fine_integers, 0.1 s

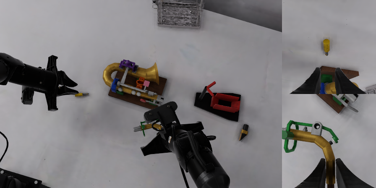R 279 -49 106, 27 26 -93, 69 -72 0, 11. L 328 262 59, 27 -55 -79, 91 42 2, 18. Camera 91 -45 899, 32 12 -94, 34 -94 0
27873,-4860,10568,-27389,-11037,-5275,1090,32782,26211,5941,13706,21414,-4423,1791

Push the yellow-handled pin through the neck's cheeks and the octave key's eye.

27894,-4886,10569,-27392,-11032,-5275,0,32517,26433,5341,13446,21553,-4487,1742
